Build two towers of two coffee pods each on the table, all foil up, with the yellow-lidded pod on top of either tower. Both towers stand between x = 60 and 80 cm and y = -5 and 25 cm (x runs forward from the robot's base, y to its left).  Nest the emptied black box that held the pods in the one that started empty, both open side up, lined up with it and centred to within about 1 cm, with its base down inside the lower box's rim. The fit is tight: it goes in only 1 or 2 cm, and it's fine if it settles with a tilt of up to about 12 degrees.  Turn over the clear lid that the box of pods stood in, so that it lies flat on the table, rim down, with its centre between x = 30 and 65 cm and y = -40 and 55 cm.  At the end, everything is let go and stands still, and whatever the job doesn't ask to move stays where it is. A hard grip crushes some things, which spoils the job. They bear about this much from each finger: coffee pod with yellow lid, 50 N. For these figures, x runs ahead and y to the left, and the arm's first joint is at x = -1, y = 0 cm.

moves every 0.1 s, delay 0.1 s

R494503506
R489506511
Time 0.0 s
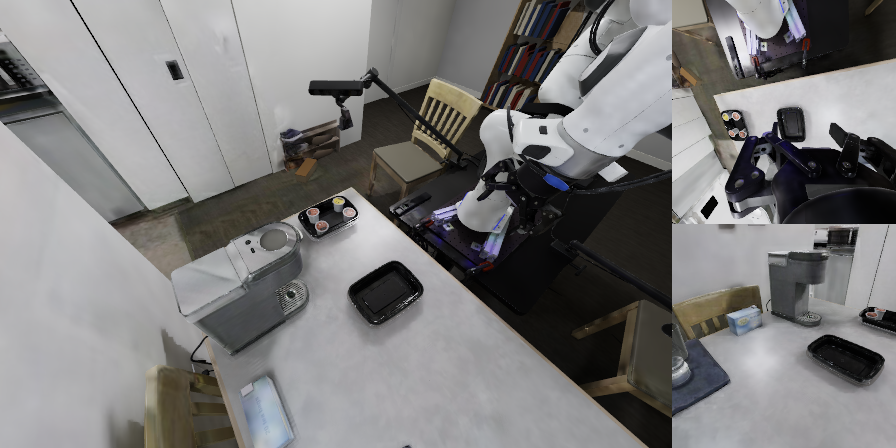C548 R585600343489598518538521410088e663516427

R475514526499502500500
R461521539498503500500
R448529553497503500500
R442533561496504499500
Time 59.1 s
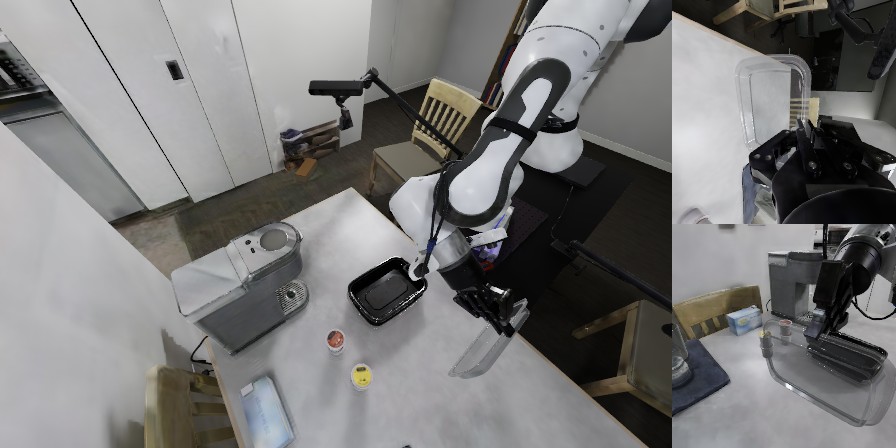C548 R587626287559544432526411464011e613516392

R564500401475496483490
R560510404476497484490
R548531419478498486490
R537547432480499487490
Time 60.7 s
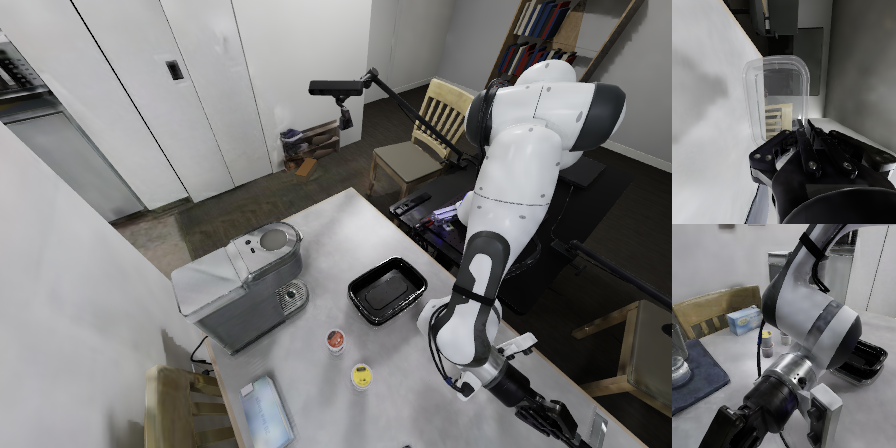C548 R614652246569505427502400496010e588551360

R502492497
R501494499
R500496500
R500498501
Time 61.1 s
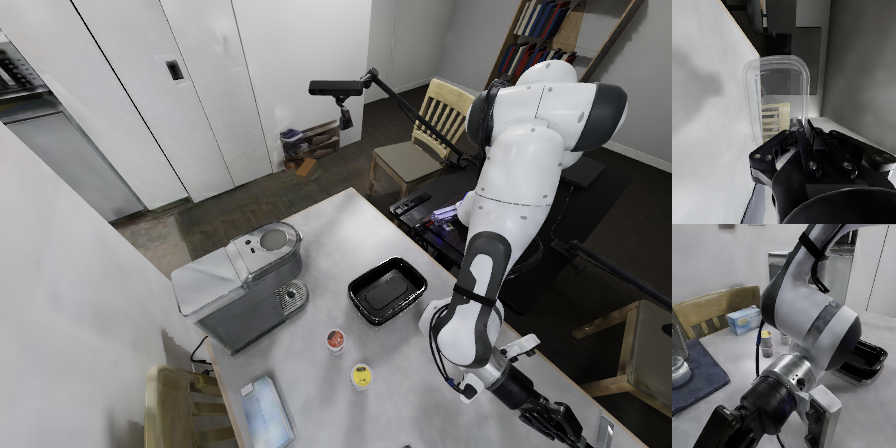C548 R615650245568502427501400498010e588551360

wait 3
R497501504
R495503506500501500490
R492505510
R490507512500502500490
R490508515
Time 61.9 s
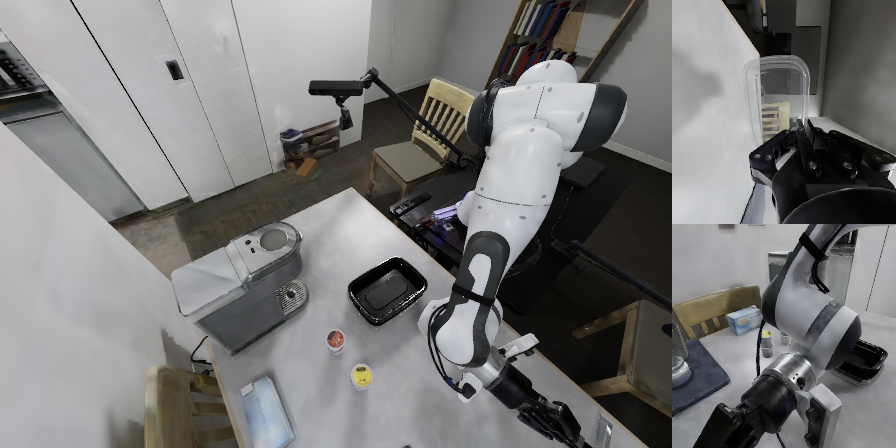C548 R614651245568503427502400498010e588551360

R491508516500502499490
R494507513
R497505510
R499503507
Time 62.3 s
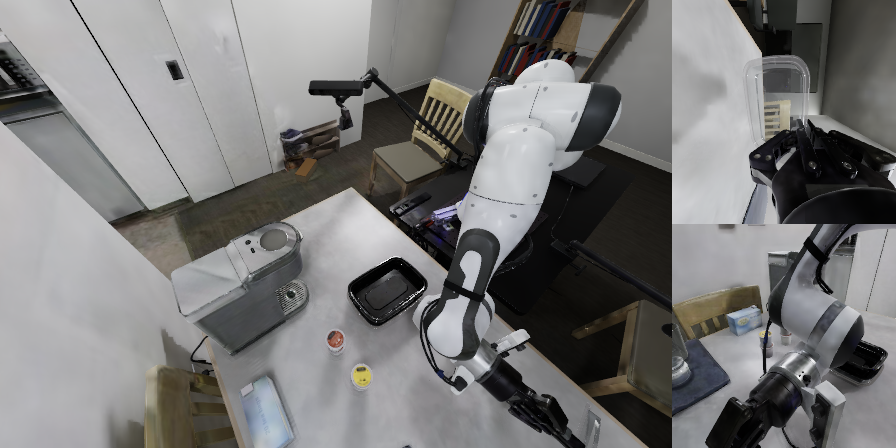C548 R611652248567503425501400498010e587551361

R501503506
R501502505
R500502505
R499501503
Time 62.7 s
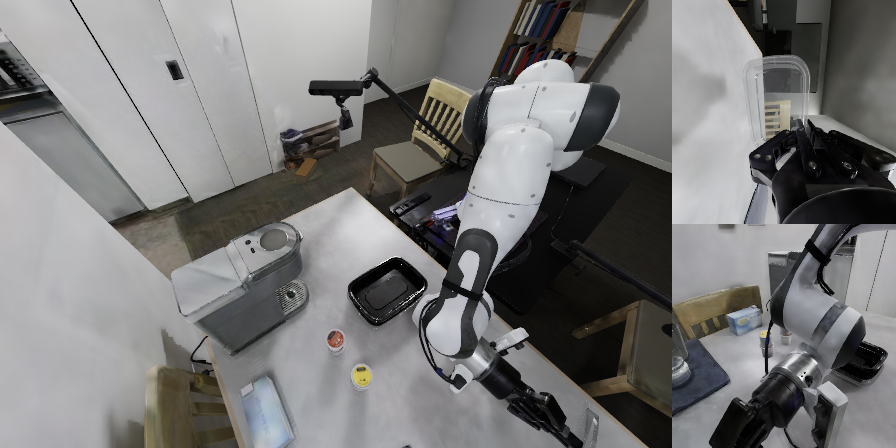C548 R611653249566502425501400498010e587551361

R499501502
hold
hold
hold
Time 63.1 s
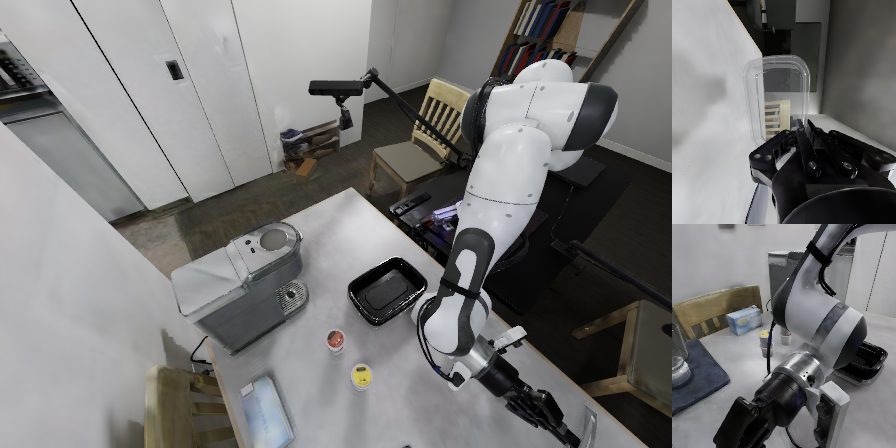C548 R611653250566502425501400498010e586551361

hold
R501501499500500500514
R501500499500500500510
R499502502502500502513
R497504504505500504505
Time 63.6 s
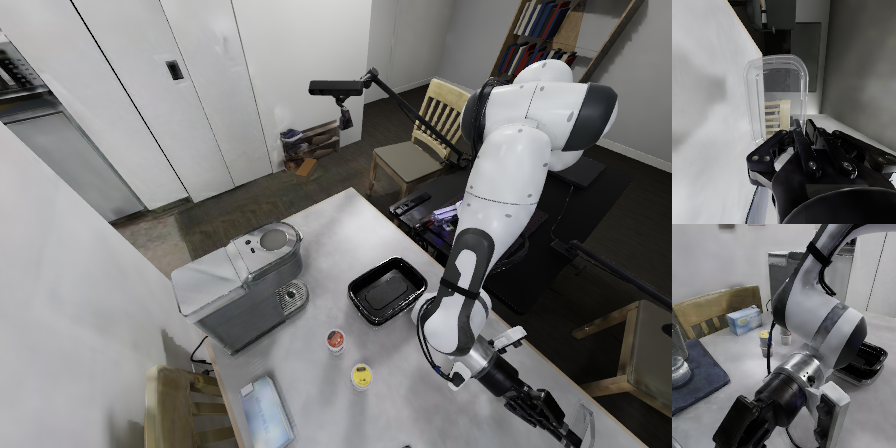C548 R611653250566502425501400498020e586551361

R493508508510500509511
R490512511515500514509
R490514513519499517516
R492513514522499519509
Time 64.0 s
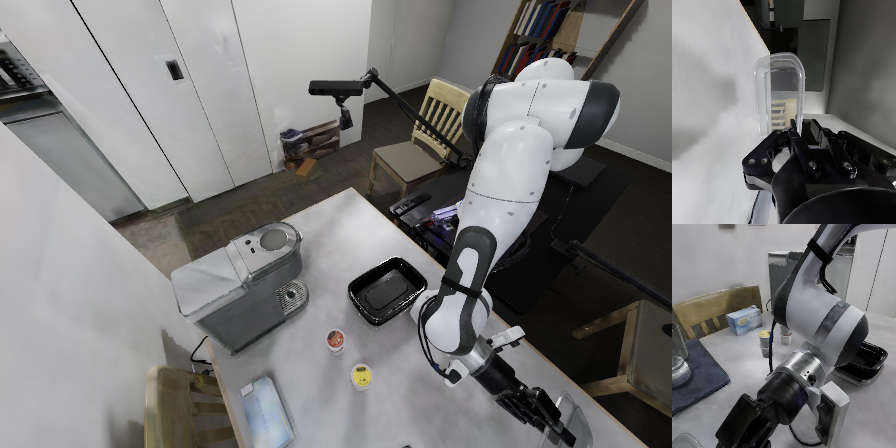C548 R609657251565510425507401492034e587549362

R494514513524499519517
R496515512524499519510
R496518511524499519518
R495521511524500519510
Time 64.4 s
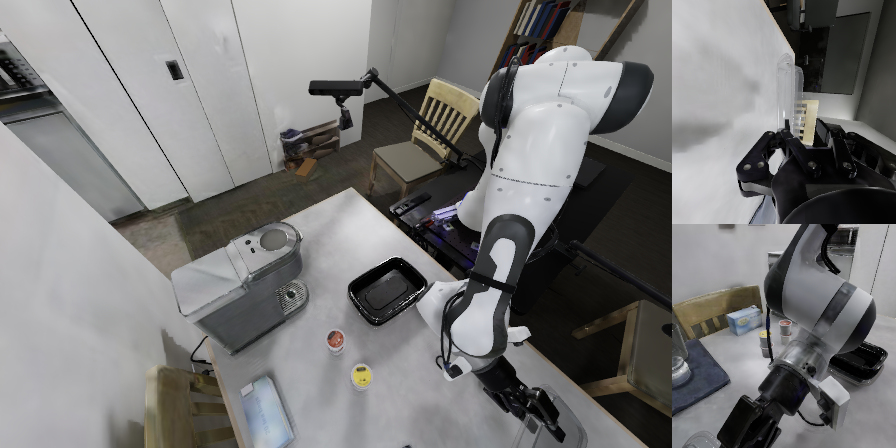C548 R607663253561535430524406474053e594543362

R495525509524500519513
R495528507524501519500
R494526505521501517500
R493523501518502516500
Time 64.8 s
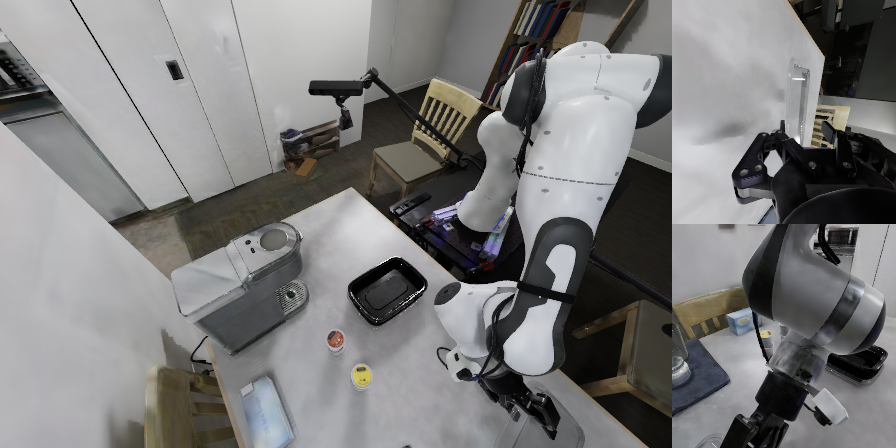C548 R607672256554560441540420456066e601540359

R488515501513502512500
R483508502509503509500
R476502508505503506500
R471498514504503504500
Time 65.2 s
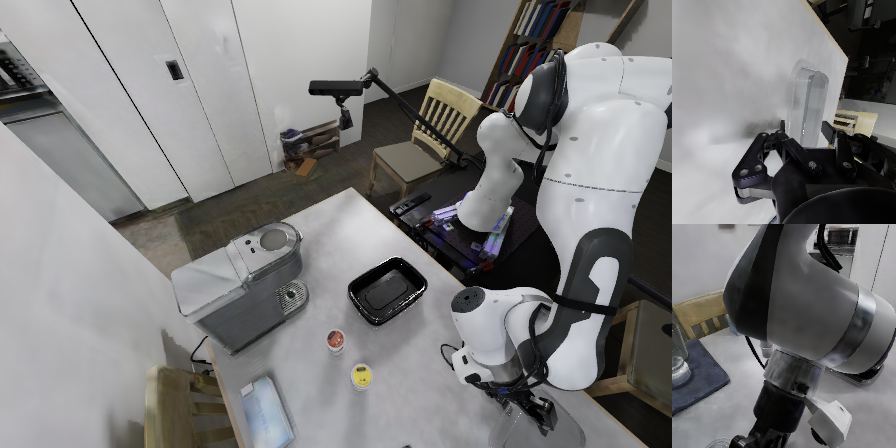C548 R607678258548571449548430448066e605540356

R473488516503503503500
R478478517502502502500
R486465514
R492454511
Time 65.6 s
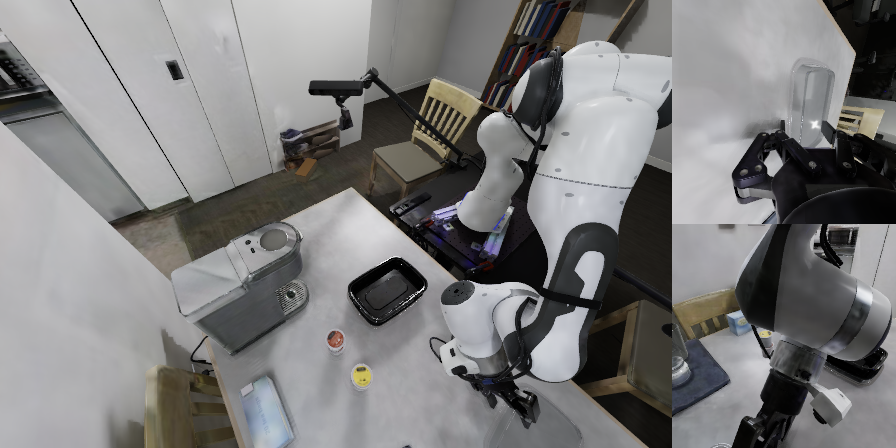C548 R600678262545573449549432446066e605539358

R496447509
R498445508
R498446509
R498449510503501500500
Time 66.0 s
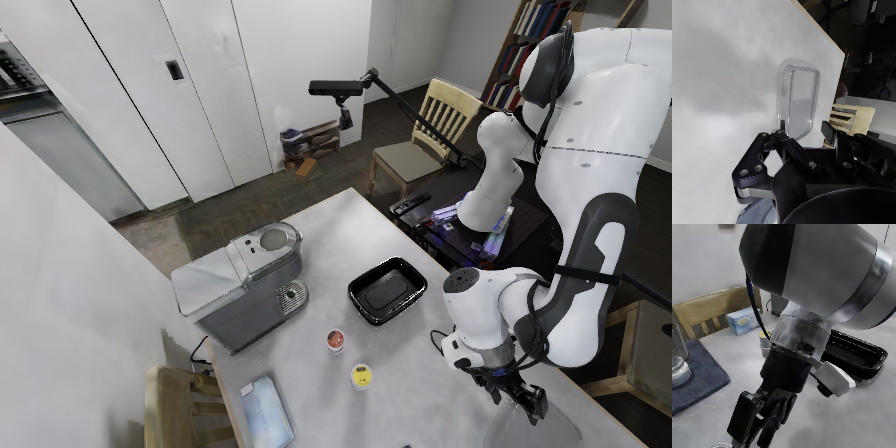C548 R598666262545573448550432447066e607533364

R498458510503501499500
R498465510503501499500
R499476509
R499484507
